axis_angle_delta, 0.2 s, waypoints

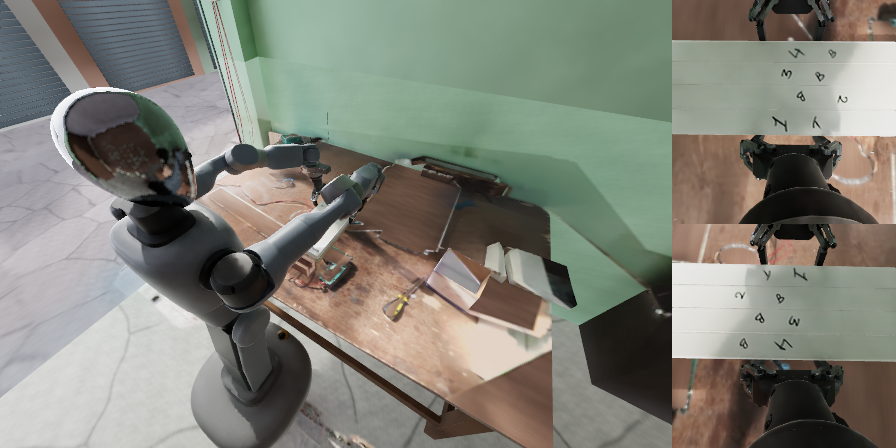R 682 -141 18, 0 21 -98, 100 0 0, 103. L 684 57 15, 0 -20 -98, -100 1 0, 103. Camera -119 -527 874, 59 37 -72, 53 -85 0

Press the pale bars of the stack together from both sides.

right position: 0.0 0.0 0.0; rotation: -0.13 0.15 -0.98 0.1; gripper: 10.3
left position: -0.1 -0.2 0.0; rotation: -0.79 0.35 -0.51 0.7
